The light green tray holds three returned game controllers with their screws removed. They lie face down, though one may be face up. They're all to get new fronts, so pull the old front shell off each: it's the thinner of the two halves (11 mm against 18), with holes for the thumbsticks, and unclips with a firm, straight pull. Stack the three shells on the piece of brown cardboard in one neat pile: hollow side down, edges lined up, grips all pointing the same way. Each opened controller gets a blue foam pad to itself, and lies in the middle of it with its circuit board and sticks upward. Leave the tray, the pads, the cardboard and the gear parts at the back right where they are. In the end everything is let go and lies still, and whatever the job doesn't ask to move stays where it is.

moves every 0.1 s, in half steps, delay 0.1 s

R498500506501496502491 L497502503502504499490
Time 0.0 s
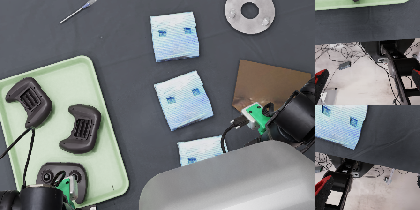C577 R555708270499599487588507548097 L461708232509598480597496523098

R498498514503492505491 L496504507503510497490
R495496525504486507494 L491506510505516497494
R494494534505484510500 L488508513507520496500
R491492552510474515500 L479514521511532493500
R491490566513464520500 L471518527513544491500
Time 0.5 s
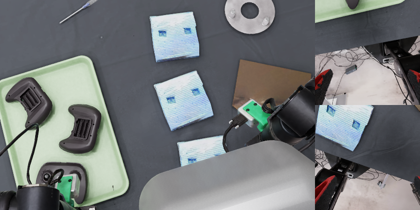C577 R554708275494599490575511565089 L458709235509598484600491502089

R490488576513462525500 L468522530515546490500
R491486579515462525500 L470522531516548488500
R493486581515462525500 L468522532516548488500
R493486579513460525500 L466522532516548488500
R494488582513462525500 L466522532516548488500
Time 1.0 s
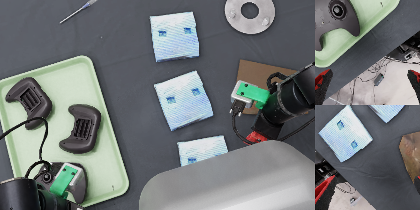C577 R551706291475597494536515592089 L451714243514599493587484453089

R495488580512462524500 L464522531516546488500
R496488578512462524500 L466522532516546488500
R496486578512462524500 L464522531515548490500
R497486574510462524500 L466522532515548490500
R493486573510462522500 L466522532516548488500
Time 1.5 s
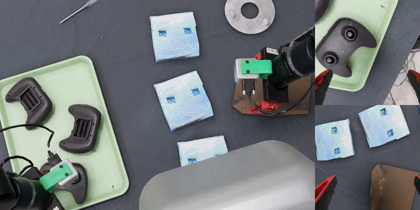C577 R549703308457590489491508599089 L443719252522597499553487416089

R495490559508472517500 L466522530516550488500
R495492544504482514500 L466522530516548488500
R493492529503488509500 L471526529515546490500
R495494524502492507500 L472530529514544489500
R496496513 L487542521509532492500
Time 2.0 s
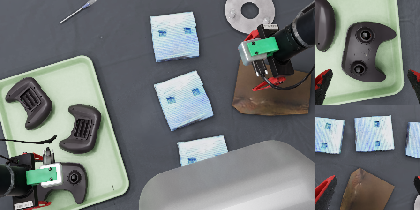C577 R548702318450585485471500596089 L436725259532595500508497400089

R496496507 L502550515506518495500
R495496503 L511534505503510497500
R495496503 L508514502
R495496503 L503504503
R495496503 L501502502
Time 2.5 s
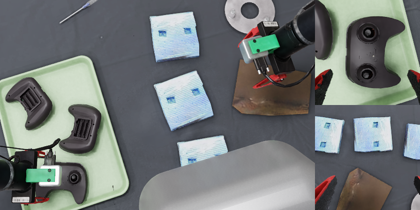C577 R548702318450585485471500596089 L436731260534594499500499400089

R495498503 L501502502
hold
hold
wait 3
L513528504500504500500
L526554510502508499500
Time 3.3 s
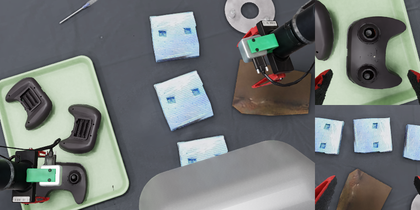C577 R548702319450585485471500596089 L436732261534594500499500400089

L532558505501506498500
L527550500
L516534496
L511522497
L504512499
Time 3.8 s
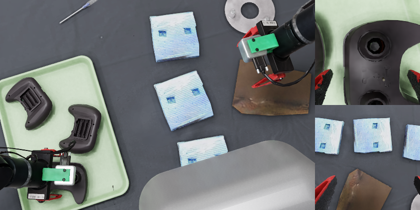C577 R548702319450585485471500596089 L441742262534594499496501400089

L504506499
hold
hold
L500500500500500500460
L500500500500500500460
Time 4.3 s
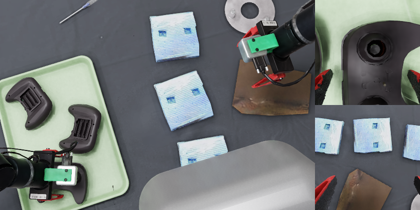C577 R548702319450585485471500596089 L441744262534594499496501400076

L500500500500500500460
L500500500500500500460
L500500500500500500460
L500500500500500500460
R507512504502500494500 L500478500
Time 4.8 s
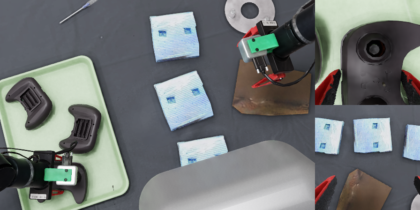C577 R548702319450585485471500596089 L441744262534594499496501400069

R512526510504498487500 L500456500
R522550519507494475500 L498422501
R527568523510492467500 L493400504
R529576523511492464500 L524418530501494502490
R527578523511492464500 L557444554503488503490
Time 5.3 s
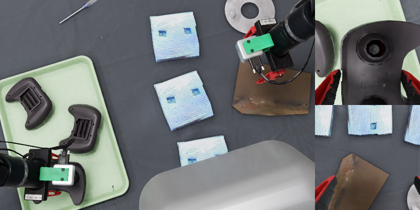C577 R554712324469595490468499595089 L443728263534594499500499400069

R518562516508492473500 L597478573504492499490
R510548507506494481500 L613498582502492499490
R508526502503498488500 L621508584501492498490
R502512499 L621510584502492501490
R502504499 L622510582502490501490
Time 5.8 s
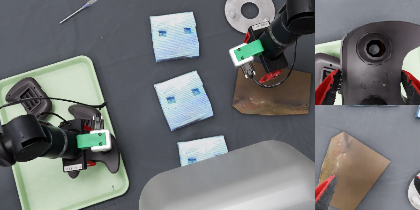C577 R556721327483598494464500593089 L467728282534594504514500401069

L622510580502490501490
R504502501 L623510578502490499490
R502502501 L623510578501490498490
R502502501 L623512576500490500490
L623512578500488500490
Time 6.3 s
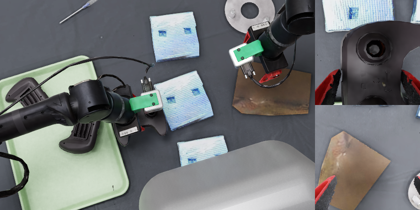C577 R557721327484599494465500593089 L493731302533594510528500404069

L621516571500490500490
L614522567500490500490
L581536543
L551546519500498500490
L518538503
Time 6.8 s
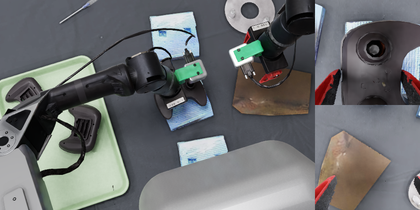C577 R557722327484599494464500593089 L514738315531594512536500407069

L504522501
L501508502
L501504504
L501502502
L499502502
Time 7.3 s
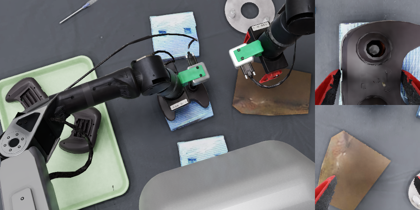C577 R557722327484599494464500593089 L515742315531594512536500407069

L499502502502502499520
L499502502502502499520
L498500501500500500517
hold
hold
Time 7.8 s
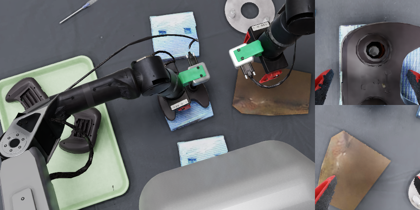C577 R557722327484599494464500593089 L515742316532594513536500407087

hold
L490480497
L485460495
R485504495 L459440492505500489500
R467508490501500496500 L434430491508500479500
R432514478502498492500 L400440485512498466500
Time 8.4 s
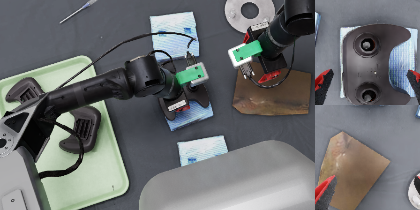C577 R555722327485599495466500594089 L512732312540591513533499406087

R403520469503496490500 L383450486517498457500
R373524458503492490500 L373460479514496452500
R358528452503492488500 L371464478512494452500
R358526450503492488500 L378464476512494452500
R367524450501492490500 L382464475512492452500
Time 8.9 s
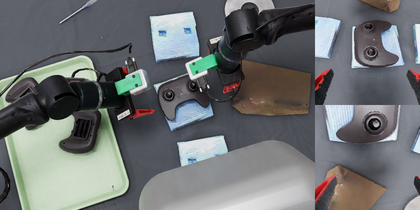C577 R530728321496600499467499594089 L489718307575562522528501404087

R401518460500494494500 L395472481508492459500
R430512469501494496500 L406480485504492466500
R465506483 L436486489501494475500
R486502492 L455492491501496484500
L477498493500498492500
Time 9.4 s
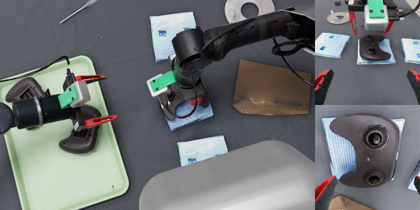C577 R516730315500600500464500593089 L472712304589536528530500405087

L488502497
L497502497
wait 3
R497520503
R492538506
R493550502
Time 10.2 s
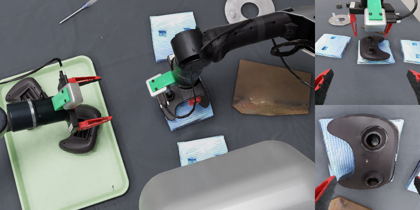C577 R516733316500600501464499593089 L470712303589535528531499405087

R495550494
R498538493
R499528496
R499516498
R498508499
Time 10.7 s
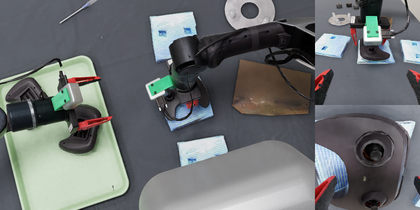C577 R516741316501600500464500593089 L470712303589535528531499405087

hold
hold
R498500499501500502460
R498500499501498502460
R500500500499498502460
